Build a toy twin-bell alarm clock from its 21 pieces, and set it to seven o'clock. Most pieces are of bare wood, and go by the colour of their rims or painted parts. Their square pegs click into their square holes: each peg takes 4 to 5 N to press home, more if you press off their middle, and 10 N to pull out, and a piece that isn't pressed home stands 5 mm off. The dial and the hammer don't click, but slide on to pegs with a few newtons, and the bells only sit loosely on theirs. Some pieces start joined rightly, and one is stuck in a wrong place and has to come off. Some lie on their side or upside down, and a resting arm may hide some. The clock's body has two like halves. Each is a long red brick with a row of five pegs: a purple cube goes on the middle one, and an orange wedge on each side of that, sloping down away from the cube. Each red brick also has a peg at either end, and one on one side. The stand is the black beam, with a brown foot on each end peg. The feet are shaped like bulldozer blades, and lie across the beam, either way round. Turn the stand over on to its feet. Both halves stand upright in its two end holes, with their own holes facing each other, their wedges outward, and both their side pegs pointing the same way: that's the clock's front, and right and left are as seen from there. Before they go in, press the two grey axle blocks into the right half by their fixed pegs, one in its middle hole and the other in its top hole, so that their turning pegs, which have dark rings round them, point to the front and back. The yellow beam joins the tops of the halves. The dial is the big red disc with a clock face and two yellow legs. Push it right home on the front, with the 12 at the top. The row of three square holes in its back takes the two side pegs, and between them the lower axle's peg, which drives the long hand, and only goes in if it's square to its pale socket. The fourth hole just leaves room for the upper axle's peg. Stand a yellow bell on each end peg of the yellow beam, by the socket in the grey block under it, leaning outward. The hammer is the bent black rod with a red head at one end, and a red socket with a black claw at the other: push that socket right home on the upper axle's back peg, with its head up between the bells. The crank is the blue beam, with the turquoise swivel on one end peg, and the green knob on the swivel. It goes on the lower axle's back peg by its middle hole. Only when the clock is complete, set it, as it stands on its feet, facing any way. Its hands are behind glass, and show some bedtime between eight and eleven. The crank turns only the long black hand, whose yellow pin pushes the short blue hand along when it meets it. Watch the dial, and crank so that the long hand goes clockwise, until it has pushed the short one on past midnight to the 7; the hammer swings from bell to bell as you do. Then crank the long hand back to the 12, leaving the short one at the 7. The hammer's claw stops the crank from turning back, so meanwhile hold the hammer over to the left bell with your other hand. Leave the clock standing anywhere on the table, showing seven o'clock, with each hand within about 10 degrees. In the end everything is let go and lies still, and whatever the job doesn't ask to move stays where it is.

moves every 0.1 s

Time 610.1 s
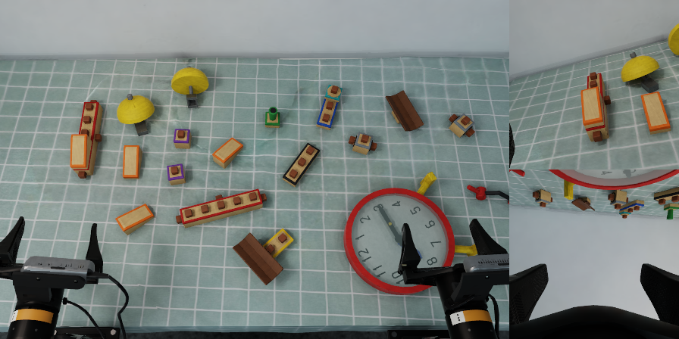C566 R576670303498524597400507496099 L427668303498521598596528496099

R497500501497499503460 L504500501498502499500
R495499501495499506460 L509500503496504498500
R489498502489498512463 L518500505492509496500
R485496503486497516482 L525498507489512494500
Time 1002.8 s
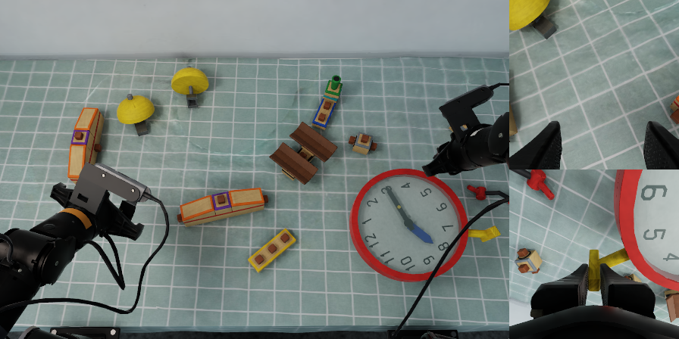C566 R589686339494595531410509457012 L448673320518574565586520454045

R483460520512496502490 L503468541525522525500
R481459520513496503490 L507466540525523526500
R479458519514496503490 L512466537525523526500
R478458517514495503490 L515465535525524526500
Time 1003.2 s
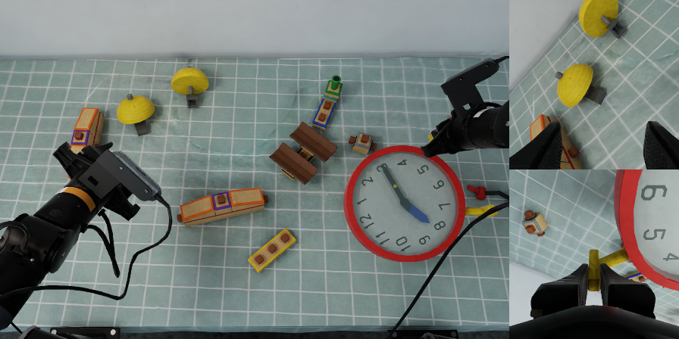C566 R584672346492590544411513456012 L450663332517559579563555445045

R477457515514494503490 L520465532525524525500
R476457515515494504490 L523465529525524526500
R475457513515493504490 L526466525525523525500
R474456512516493504490 L529467522525524525500
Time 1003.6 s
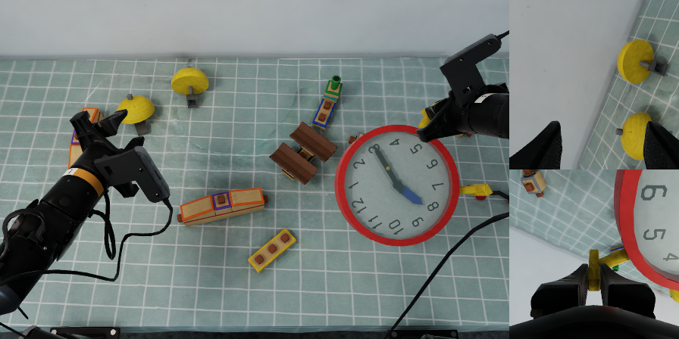C566 R577659349486582555414517452012 L457653340525542587530582452045

R473454511517493504490 L533468518525524525500
R473453510518494504490 L535469515525524526500
R472452509519494505490 L538471511525524525500
R473451508520494505490 L540473507525524525500
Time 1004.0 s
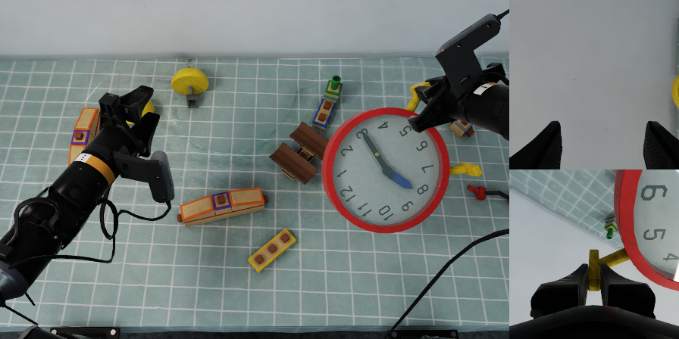C566 R569646351478571566417522449012 L467644344539526588495596474045

R473451506521494505490 L542476503525524524500
R473450504521494506490 L543478500525525524500
R474449502522495506490 L544481496526525523500
R475449499522495507490 L545484492526525523500
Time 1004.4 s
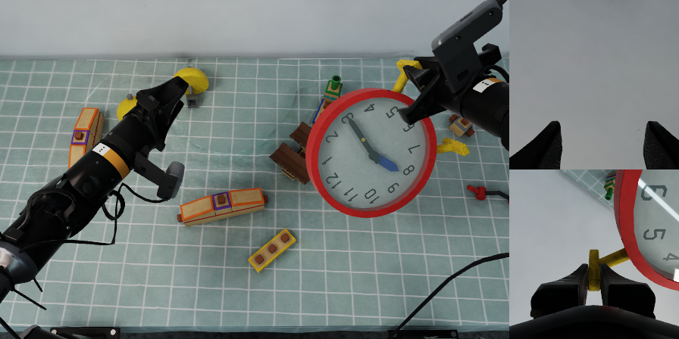C566 R560632351469556577420529447012 L479638343557514581467594507045

R477449497523496507490 L546487487526526522500
R478451494523497508490 L545489485526526521500
R483456493521499508490 L545493480526527520500
R487460492519500507490 L545496477526527519500
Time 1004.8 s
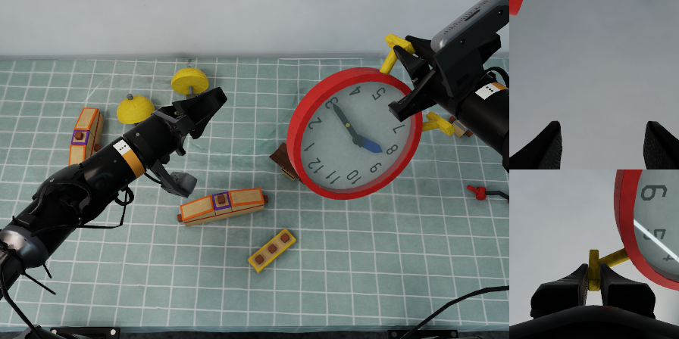C566 R552618348462535585421536450012 L492635338576508565455578544045

R492466493516501507490 L544500473527527518500
R496471494514502506490 L542502471527528517500
R499479497511503505490 L537504472525526515500
R501484499509503505490 L533506474522523513500
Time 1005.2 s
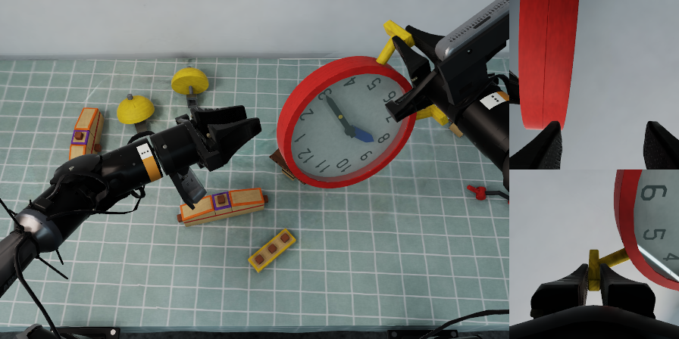C566 R550611346460523589420539454012 L504636329591507542461553576045

R502489501506503504490 L528506478517519510500
R503491502504503503490 L525507483514516508500
R504493502503503503490 L521505490509511505500
R504494502503503503490 L519505495506507503500
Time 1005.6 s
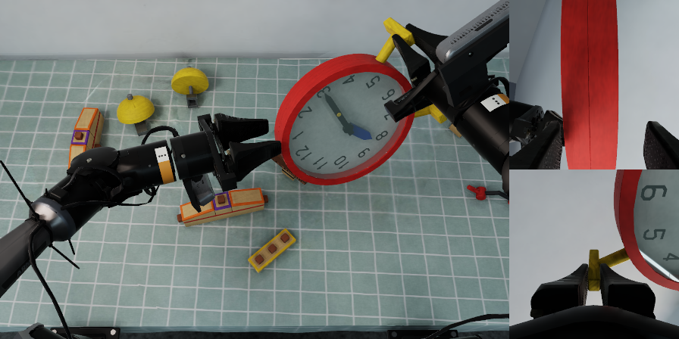C566 R549610345460520589420540455012 L511637324596508528471539588045

R504494503503503502490 L513503498503503502500
R503494503503502502490 L508502500
R503494503502502503490 L504501502
R503494503502502502490 L503500503
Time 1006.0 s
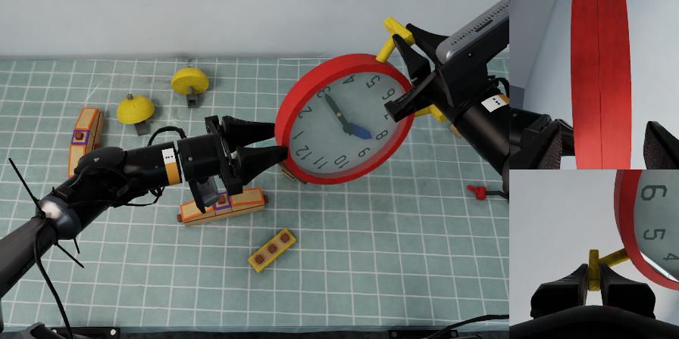C566 R549610345460520589420540455012 L513638322596509526473537589045

R503494502502502503490 L503501503
R502494502502502503490 L503501504
R502495502502502502490 L503501503
R503495502502502502490 L503501503
R503495503502502503490 L503501503
R502495503502502502490 L503501503
R503495502502502502490 L503501504
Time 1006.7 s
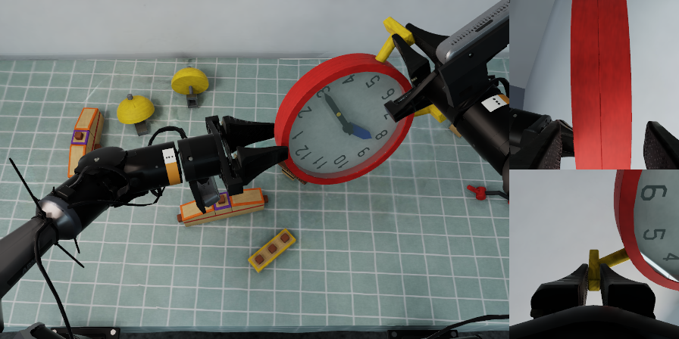C566 R549609345460519589420540455012 L513638322596509526473537589045

R503495502502502503490 L503501503
R503495503502502502490 L502500503
R503495503502503502490 L501500502
R503495503502503502490 L501500502
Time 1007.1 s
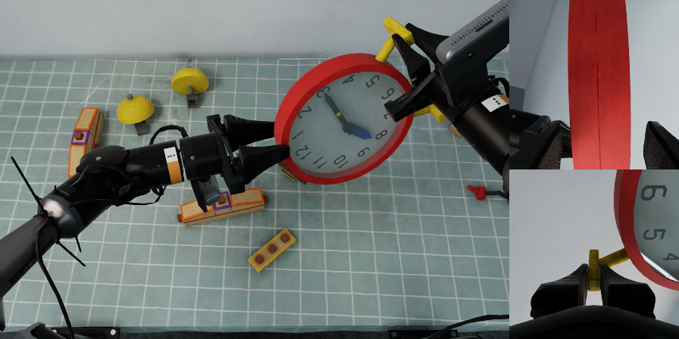C566 R549610345460520589420540455012 L513638323596509526473536589045

R503495503502503503490 L501501502
R504495503502503503490 L501501502
R504494503502503503490 L501501502
R504494503502502503490 L501501502
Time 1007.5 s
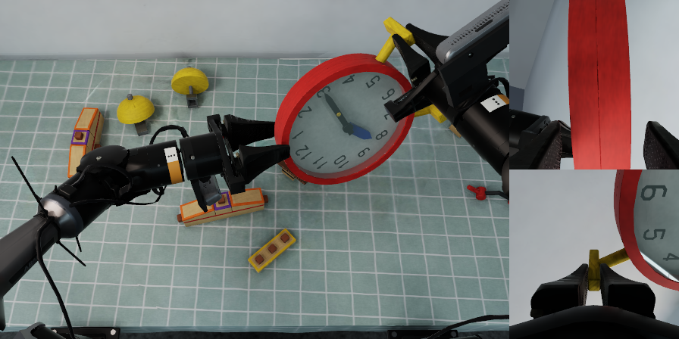C566 R549610345460520590420540455012 L514638323596509526473536589045

R504495503502502503490
R503495502502502502490
R503495502502502502490
R503496503502503502490
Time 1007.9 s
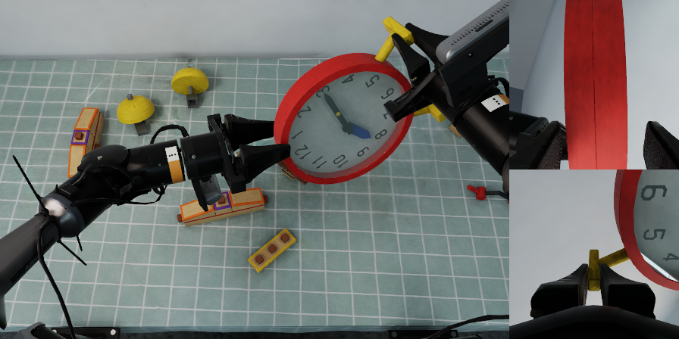C566 R549609345460519589420540455012 L514638323596509526472536589045

R503496503502503502490
R504495503501503502490
R504495503502503503490
R504495503502502503490
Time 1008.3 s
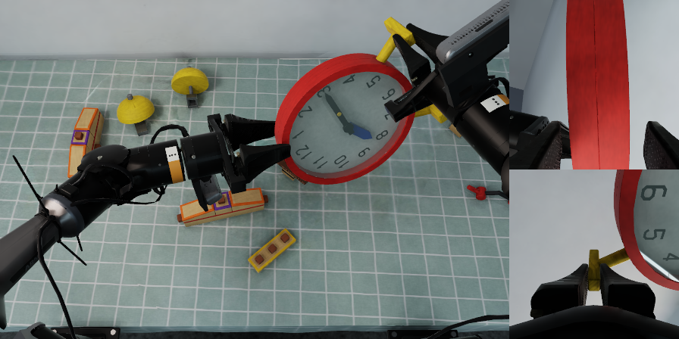C566 R549610345460520590420540456012 L514638323596509526472536589045

R503494502502502502490
R502495502502502502490
R503495502502502503490
R503495502502502502490
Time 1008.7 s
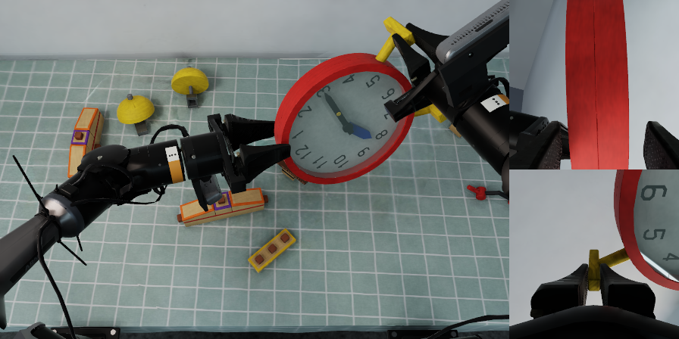C566 R549609345460519590420540456012 L514638323596509526472536589045

R503495502502502502490
R503495502502502502490
R503495502502502502490
R503495502502502502490
R503495502502502502490
R503496503502502502490
R503496502502502502490
